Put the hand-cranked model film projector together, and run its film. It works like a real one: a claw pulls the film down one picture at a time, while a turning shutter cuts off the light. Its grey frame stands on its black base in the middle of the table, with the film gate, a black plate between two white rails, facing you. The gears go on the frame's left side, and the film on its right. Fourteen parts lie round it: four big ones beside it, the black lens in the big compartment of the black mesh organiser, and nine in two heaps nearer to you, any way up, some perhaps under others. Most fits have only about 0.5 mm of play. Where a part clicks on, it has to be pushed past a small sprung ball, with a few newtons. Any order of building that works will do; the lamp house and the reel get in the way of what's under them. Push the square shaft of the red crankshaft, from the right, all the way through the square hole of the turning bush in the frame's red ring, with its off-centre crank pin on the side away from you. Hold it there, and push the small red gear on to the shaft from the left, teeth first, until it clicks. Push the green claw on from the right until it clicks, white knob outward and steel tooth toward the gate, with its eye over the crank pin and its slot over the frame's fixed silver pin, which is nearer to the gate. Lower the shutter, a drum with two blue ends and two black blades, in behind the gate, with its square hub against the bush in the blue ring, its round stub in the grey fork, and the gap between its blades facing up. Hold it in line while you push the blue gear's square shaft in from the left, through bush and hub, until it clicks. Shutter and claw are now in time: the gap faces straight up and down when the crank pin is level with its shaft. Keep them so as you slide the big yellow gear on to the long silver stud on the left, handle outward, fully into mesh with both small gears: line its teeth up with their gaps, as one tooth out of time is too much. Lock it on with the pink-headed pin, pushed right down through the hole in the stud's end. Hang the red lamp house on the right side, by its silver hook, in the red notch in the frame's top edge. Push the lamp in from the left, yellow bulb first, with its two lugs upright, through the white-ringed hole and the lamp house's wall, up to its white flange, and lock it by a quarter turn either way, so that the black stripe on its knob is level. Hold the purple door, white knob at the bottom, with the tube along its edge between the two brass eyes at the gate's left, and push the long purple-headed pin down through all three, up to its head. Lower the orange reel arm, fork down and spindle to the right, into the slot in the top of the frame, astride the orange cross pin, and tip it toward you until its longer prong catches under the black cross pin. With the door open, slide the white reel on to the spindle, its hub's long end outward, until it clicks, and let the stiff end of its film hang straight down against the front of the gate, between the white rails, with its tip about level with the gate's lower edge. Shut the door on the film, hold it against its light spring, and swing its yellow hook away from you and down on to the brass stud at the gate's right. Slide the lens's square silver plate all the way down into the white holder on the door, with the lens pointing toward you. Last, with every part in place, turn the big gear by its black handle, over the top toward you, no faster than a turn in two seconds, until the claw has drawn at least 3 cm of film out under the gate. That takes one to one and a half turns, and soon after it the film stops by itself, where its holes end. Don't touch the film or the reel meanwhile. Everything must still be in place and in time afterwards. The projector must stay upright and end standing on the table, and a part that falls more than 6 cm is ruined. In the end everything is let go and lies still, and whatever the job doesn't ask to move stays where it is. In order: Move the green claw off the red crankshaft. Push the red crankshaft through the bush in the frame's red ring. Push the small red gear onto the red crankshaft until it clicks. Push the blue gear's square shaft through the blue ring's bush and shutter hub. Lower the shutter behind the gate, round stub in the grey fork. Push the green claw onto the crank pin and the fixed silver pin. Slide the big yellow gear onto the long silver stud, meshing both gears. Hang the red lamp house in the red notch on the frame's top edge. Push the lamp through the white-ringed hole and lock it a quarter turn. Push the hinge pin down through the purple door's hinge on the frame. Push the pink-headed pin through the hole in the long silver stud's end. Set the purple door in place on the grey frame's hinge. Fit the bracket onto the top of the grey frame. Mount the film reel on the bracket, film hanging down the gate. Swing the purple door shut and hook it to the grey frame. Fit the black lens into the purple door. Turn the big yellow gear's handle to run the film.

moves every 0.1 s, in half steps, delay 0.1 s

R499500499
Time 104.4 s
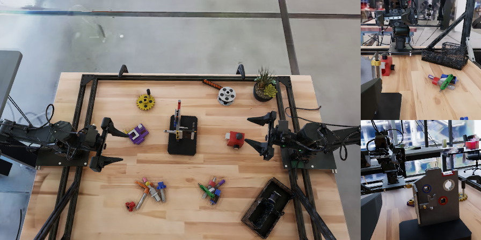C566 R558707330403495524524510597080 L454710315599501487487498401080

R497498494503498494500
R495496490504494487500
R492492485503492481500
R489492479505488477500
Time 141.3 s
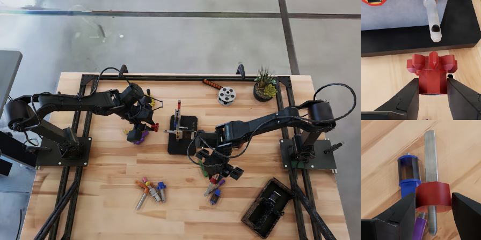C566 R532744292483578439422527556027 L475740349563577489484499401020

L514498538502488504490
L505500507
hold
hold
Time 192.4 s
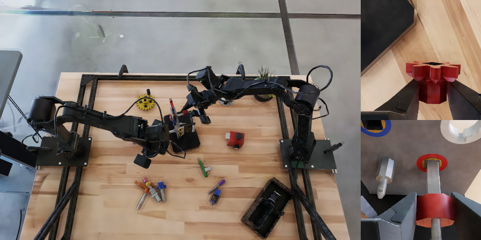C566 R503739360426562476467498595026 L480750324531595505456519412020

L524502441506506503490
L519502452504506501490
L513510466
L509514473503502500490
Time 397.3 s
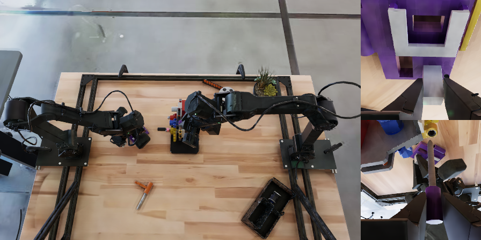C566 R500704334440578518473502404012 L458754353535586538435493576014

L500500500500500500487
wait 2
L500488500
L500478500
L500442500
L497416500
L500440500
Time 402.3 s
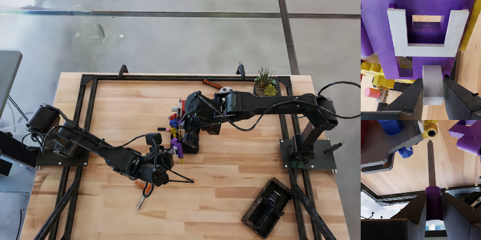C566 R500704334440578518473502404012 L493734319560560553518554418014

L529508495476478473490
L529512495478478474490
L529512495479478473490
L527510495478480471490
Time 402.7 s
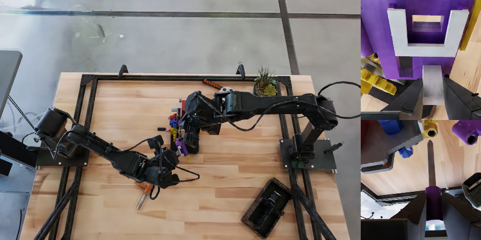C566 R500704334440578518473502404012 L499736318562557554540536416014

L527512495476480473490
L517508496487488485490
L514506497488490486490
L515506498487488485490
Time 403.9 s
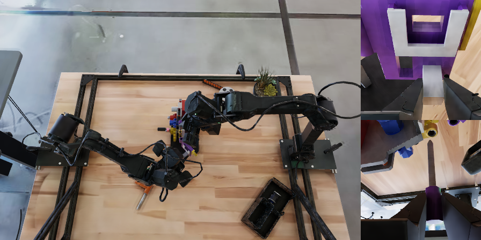C566 R500704334440578518473502404012 L507740318566551555564501423014

L503502503
hold
hold
hold
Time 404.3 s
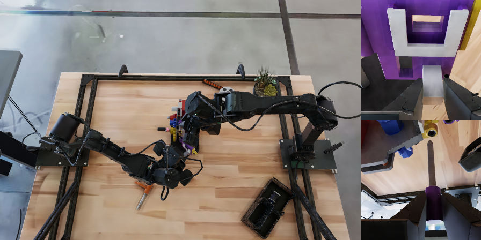C566 R500704334440578518473502404012 L507740319566551556565499424014

hold
L496502502
L492500506
L495500509501498499490
L499498516
L500498511
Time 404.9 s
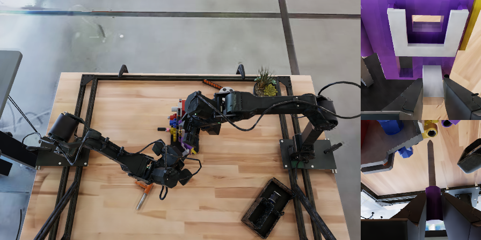C566 R500704334440578518473502404012 L506740320566550556566499425014

L499500510
L500500508
L500500508
L500500508
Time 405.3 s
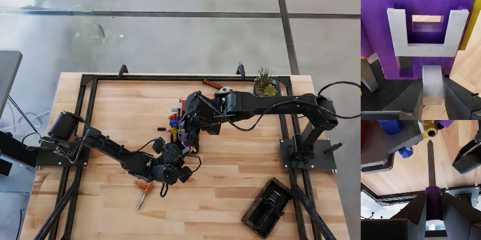C566 R500704334440578518473502404012 L506740322566550557566499425014

L500500508
L502500510
L499500507
hold
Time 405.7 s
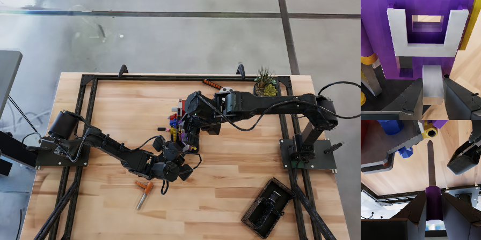C566 R500704334440578518473502404012 L506740324565550557566499425014

hold
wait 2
R500506497
R500510497497500500490
R500510497
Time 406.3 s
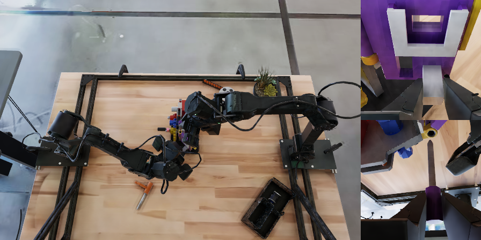C566 R500705334440578518474502404012 L506740324565550557566499425014

R500508500
R501508499
R500510500
R500506500
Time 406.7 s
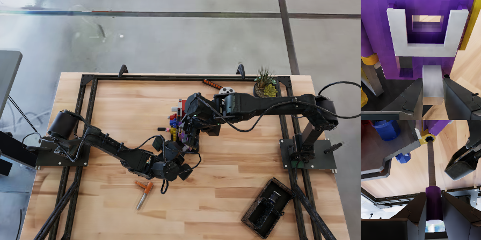C566 R500706334440579517474500404012 L506740324565550557566499425014

R500506500
R500508500
R500510500
R500508500
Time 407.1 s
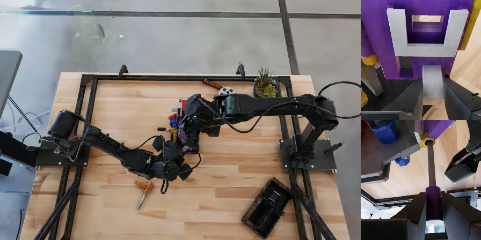C566 R500707334440579517474500404012 L506740324565550557566499425014

R500508500
R500508500
R500510500
R500510500
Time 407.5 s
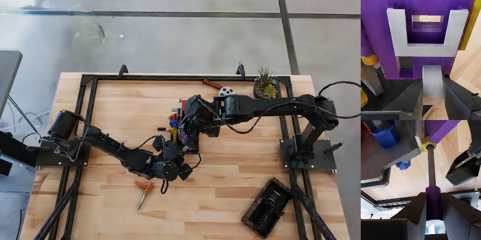C566 R500709334440579517473501404012 L506740324565550557566499425014

hold
hold
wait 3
R501508499
R500514500
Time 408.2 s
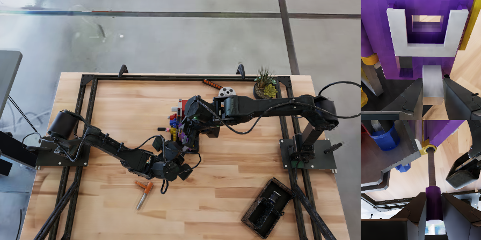C566 R500710334440578517473501404012 L506740324565550557566499425014

R500518500
R500522500
R500518497
R500512500
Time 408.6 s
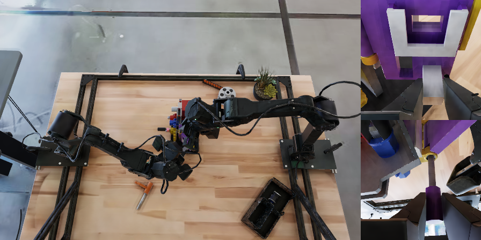C566 R500713334440578517473500404012 L506740324566550556565499424014

R500514500
R500516500
R500514500
R500514500
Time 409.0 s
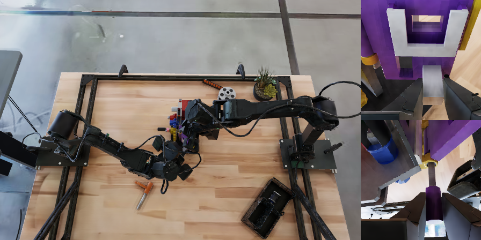C566 R500715334440578517473500404012 L506740324566550556565499424014

R500512500
R500512500
R500512500
R500514500
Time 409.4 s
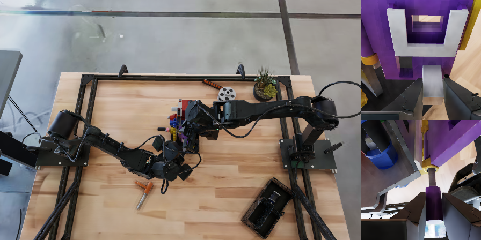C566 R500716334440578517473500404012 L506740324566550556565499424014

R501514499
R500516500
R500512500
R500514500
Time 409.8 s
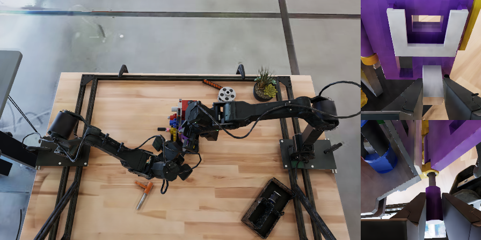C566 R500717334439578517473500404012 L506740324566550556565499424014

R501514501
R501516501
R501514499
R501512499
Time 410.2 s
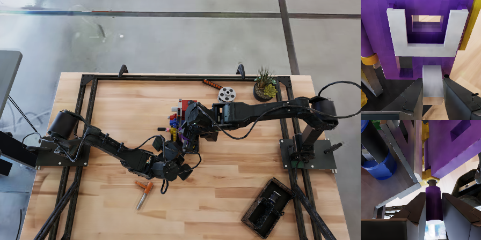C566 R500719334439578517473500404012 L506740324566550556565499424014

R500508500
R503506500
R501502499
hold
L500500500500500500514
L500500500501500501511
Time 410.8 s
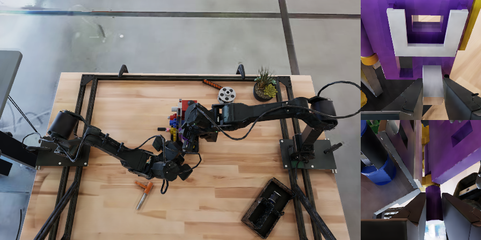C566 R500720334440578517473500404012 L506740324566550556565499424014

L500500500500500500509
hold
hold
hold
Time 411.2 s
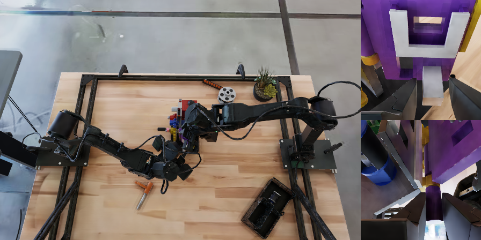C566 R500721334440578517473500404012 L506740324566550557566499425023

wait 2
L493494493
L485488486
L474486478500504503500
L468484473499506504500
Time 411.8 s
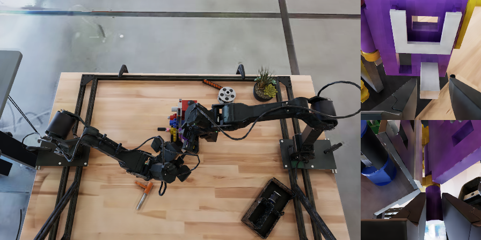C566 R500721334440578517473500404012 L504738322566550556565499424023

L465496473499516510500
L466506472498526514500
L465514473498532517500
L463514469498534520500
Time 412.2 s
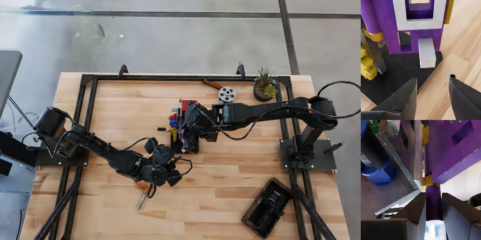C566 R500721334440578517473500404012 L497738316569557545553503415023

L462514470498534517500
L461516472499536516500
L458518469501536514500
L458516469499536513500
